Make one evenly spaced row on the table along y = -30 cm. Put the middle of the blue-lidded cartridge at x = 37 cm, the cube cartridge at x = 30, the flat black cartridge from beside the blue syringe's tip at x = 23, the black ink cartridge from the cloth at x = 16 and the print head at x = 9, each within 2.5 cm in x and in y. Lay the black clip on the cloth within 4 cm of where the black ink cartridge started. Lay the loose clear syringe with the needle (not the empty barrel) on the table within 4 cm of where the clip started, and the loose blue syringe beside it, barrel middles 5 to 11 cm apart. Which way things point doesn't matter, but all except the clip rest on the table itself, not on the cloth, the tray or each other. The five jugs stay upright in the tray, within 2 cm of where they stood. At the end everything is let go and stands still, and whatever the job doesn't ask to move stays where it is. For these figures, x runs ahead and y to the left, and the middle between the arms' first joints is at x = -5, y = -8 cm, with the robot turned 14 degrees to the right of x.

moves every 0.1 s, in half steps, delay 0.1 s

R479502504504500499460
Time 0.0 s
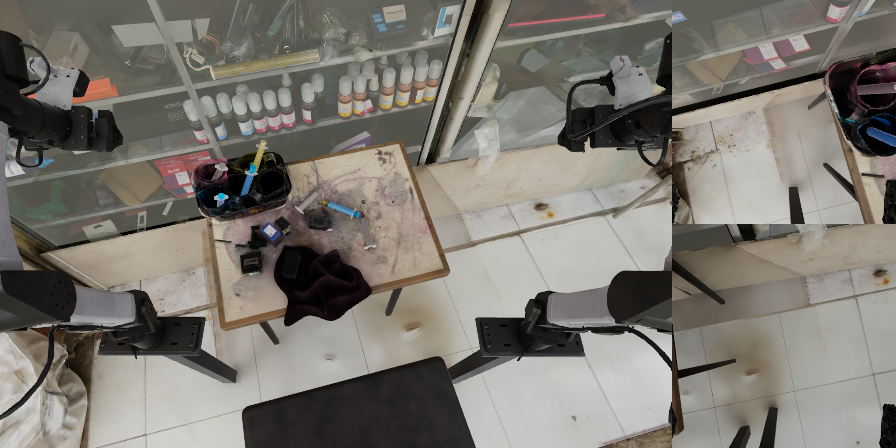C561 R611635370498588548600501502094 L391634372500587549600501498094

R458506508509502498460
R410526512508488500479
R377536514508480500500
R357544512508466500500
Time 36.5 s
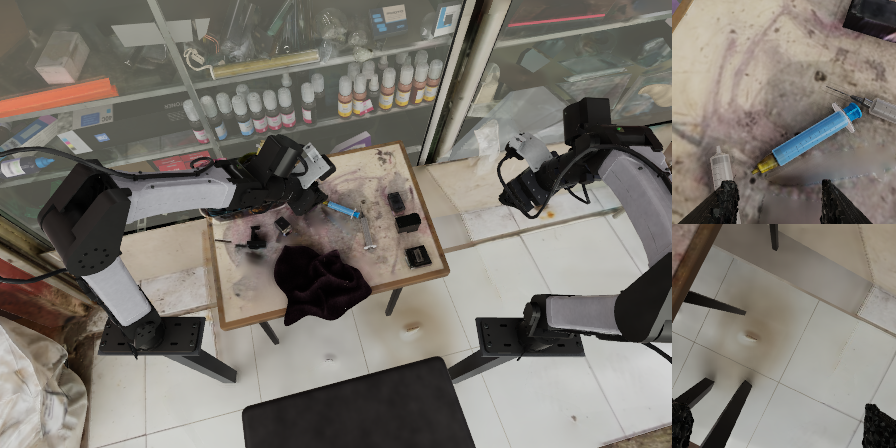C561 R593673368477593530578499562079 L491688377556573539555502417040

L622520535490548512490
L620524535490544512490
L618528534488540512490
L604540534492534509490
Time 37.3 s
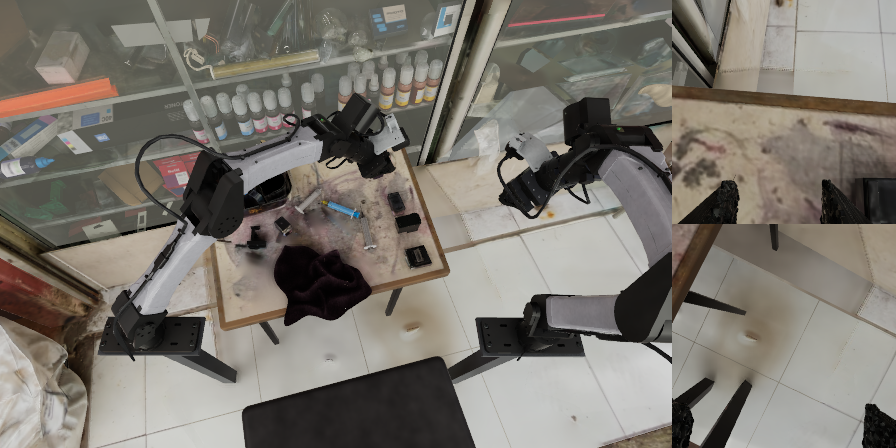C561 R593673368477593530578499562079 L533693400565573522528505404040

L498570487493508507490
L498554487493508505490
L498546487493508503490
L500536488495508503490
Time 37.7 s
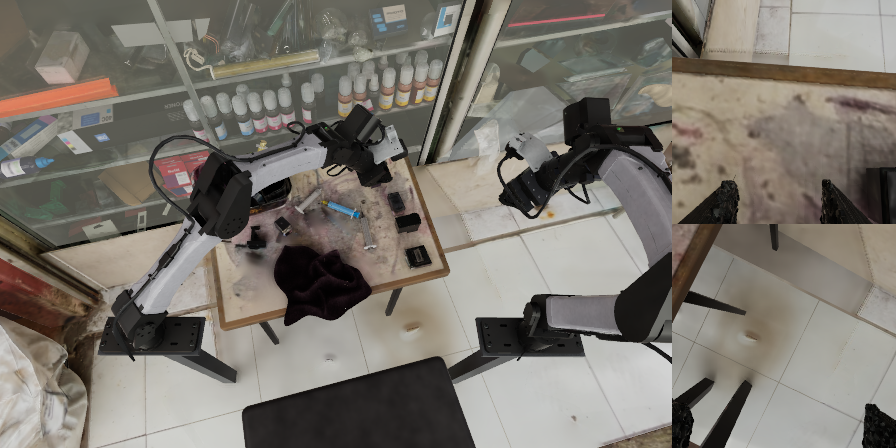C561 R593673368477593530578499562079 L532701400562576520527503404040

L500532488496508501490
L500528490496508501490
L500526490496508501490
L500526490496508501490
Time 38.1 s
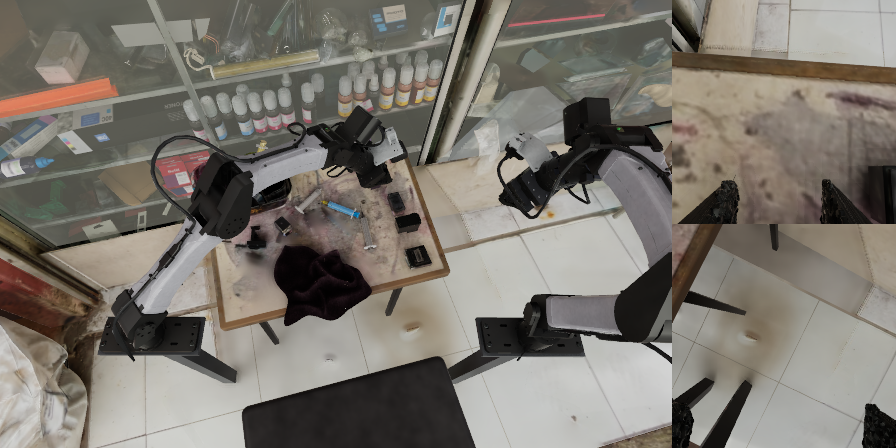C561 R593673368477593530578499562079 L532702400562576519527503404040

L500526490496508501490
L500522492498506502490
L499514494
L498506498
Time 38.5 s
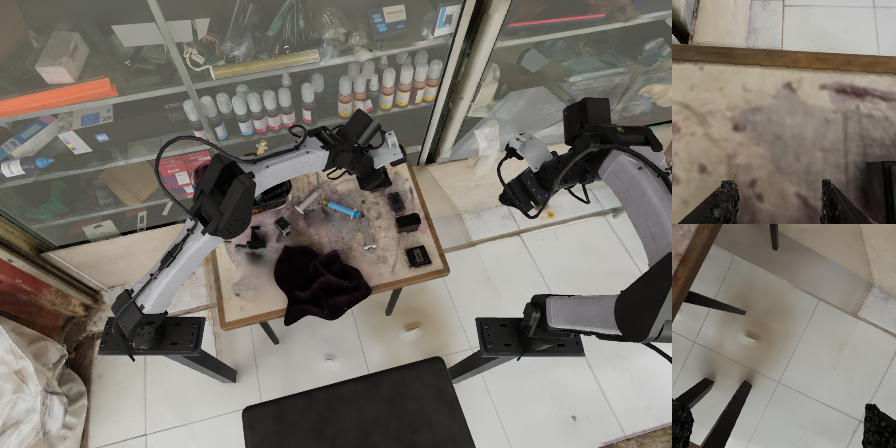C561 R593673368477593530578499562079 L532705399562577517525501403040

hold
hold
hold
hold
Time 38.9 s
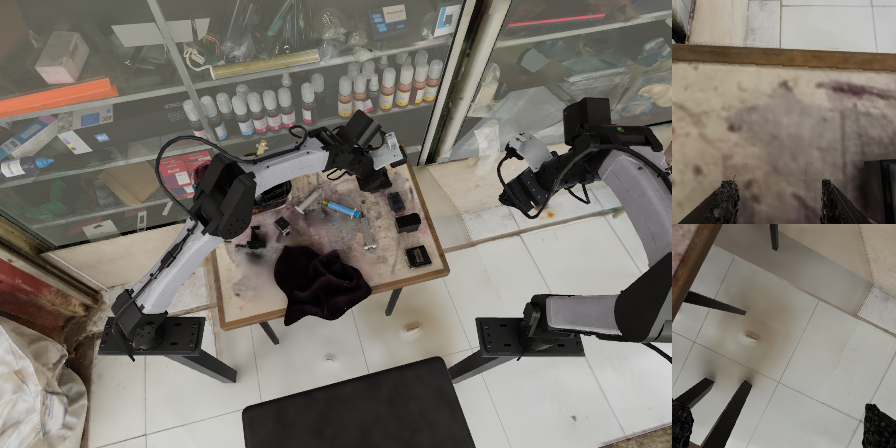C561 R593673368477593530578499562079 L532706398562577516524501403040

hold
hold
L498500500498498500514
L498500498498498500513
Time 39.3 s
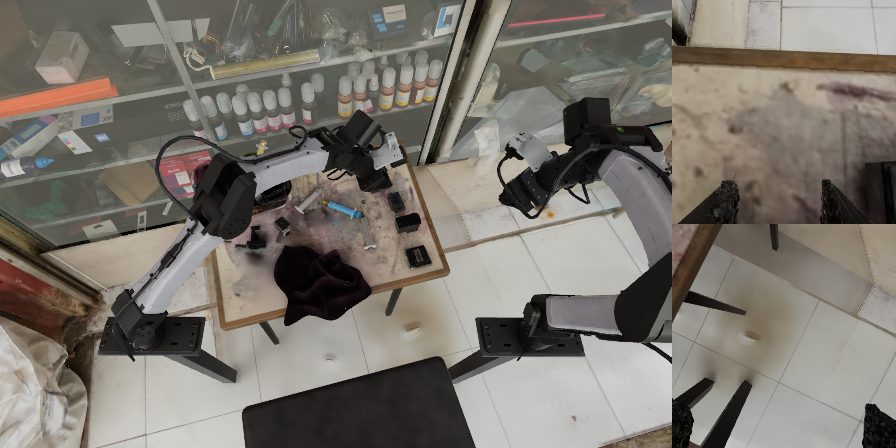C561 R593673368477593530578499562079 L532706398562576516524502403040

L496500499498498502510
L500492502
L502488502
L502488502
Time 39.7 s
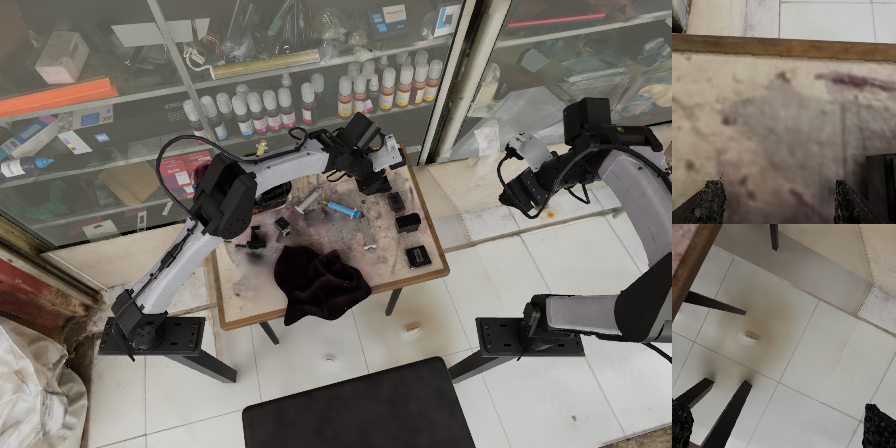C561 R593673368477593530578499562079 L532707398562577516524501403052

L500450502503498494500
L496412501505498493500
L495342503511494486500
L497274506516490479500
L470234498526486472500
L442224493531482467500
L393304466522476478500
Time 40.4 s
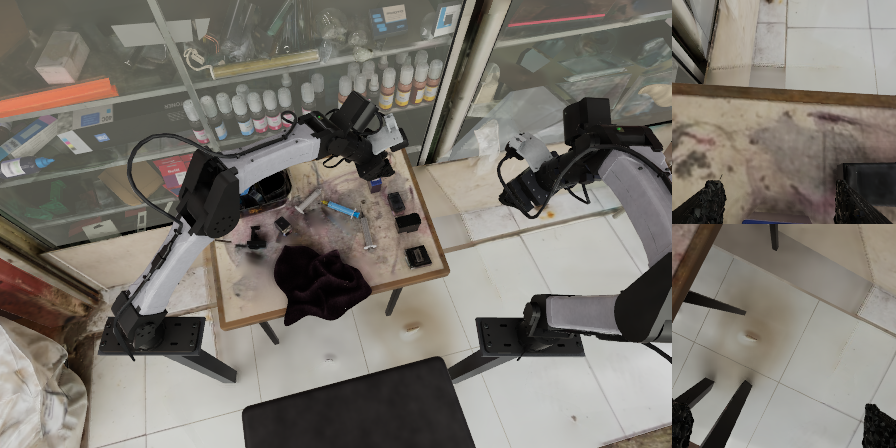C561 R593673368477593530578499562079 L530685397566572521526504404052

L368386453515472486500
L350464445502468500500
L341496450497466506500
L338492451497462507500
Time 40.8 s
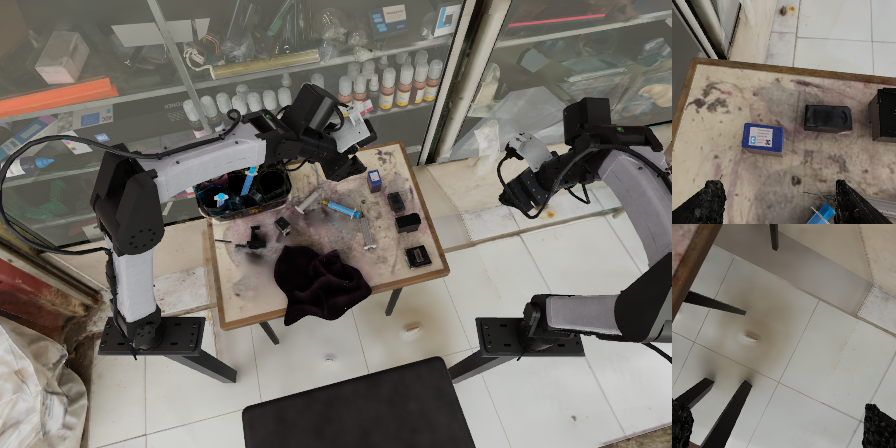C561 R593673368477593530578499562079 L509670383565570528534505406052

L335478447497462506500
L338464443499462506500
L333472436494462509500
L329488427489462516500
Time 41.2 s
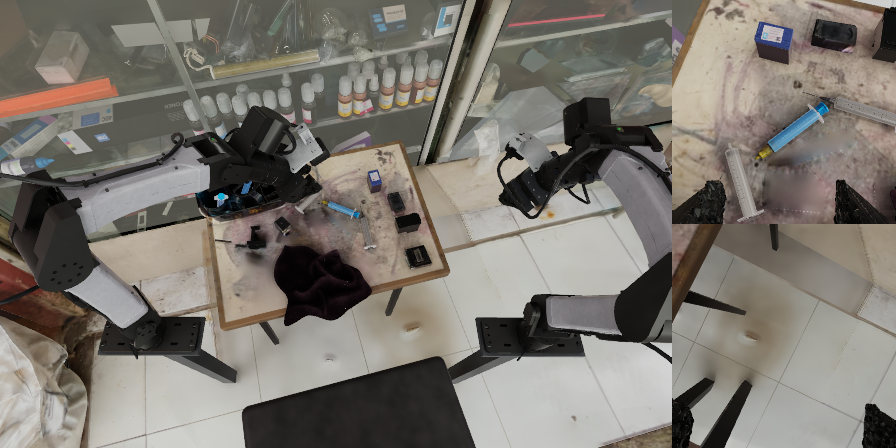C561 R593673368477593530578499562079 L485669372558574534548503412052

L324502420484462519500
L321510413481464523500
L320514409481466525500
L322516406479472527500
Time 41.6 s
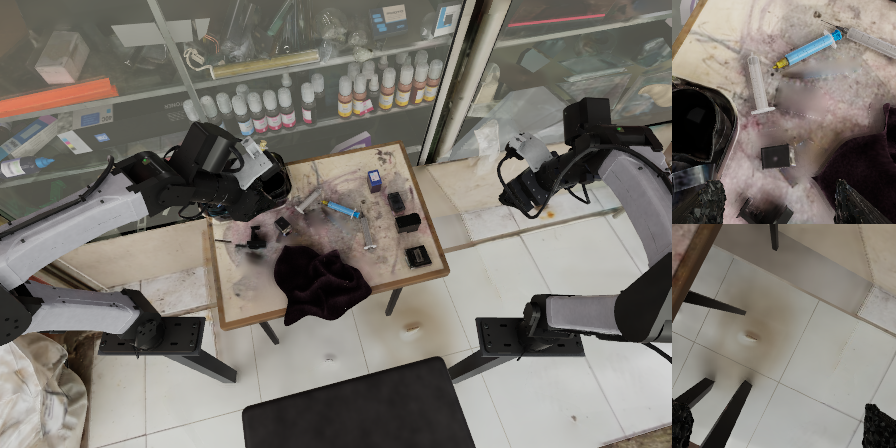C561 R593673368477593530578499562079 L461666360549579537560501420052

L325518400478476528500
L332522397476484528500
L339524390474492530500
L353522393474500528500
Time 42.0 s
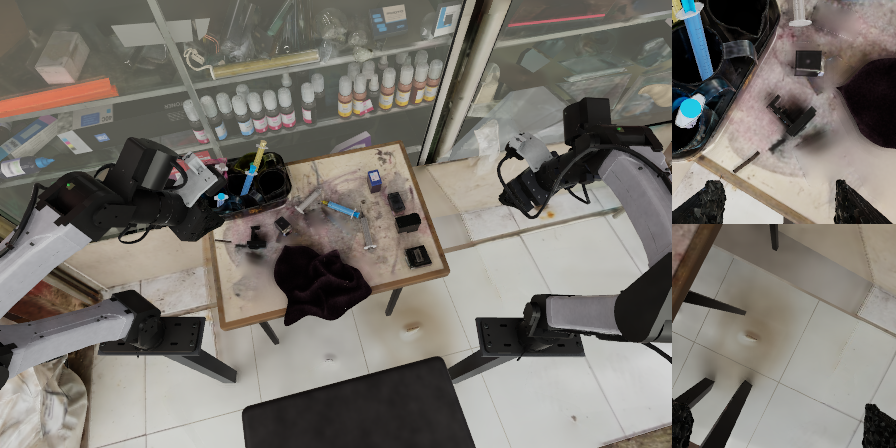C561 R593673368477593530578499562079 L440664349539584539570501429052

L369518394473508525500
L390506414476506518500
L409494432482506511500
L433484455489500504500
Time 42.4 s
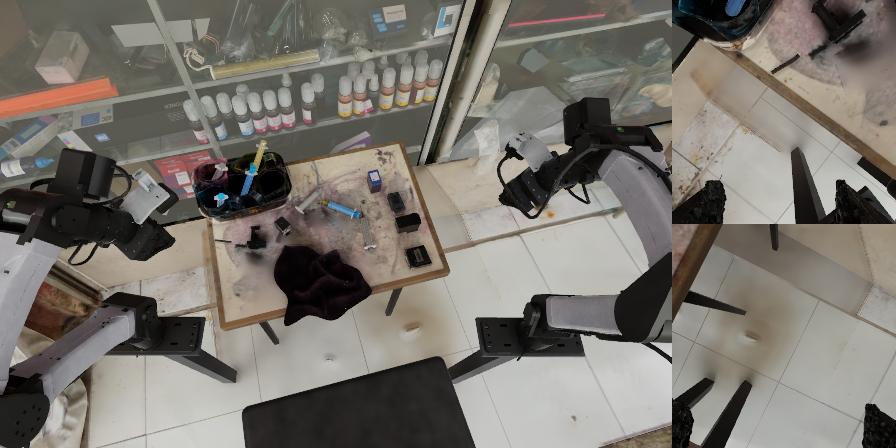C561 R593673368477593530578499562079 L414665339524591533578502438052

L451484468493494503500
L480490476
L498496479494506499500
L506498479496508499500
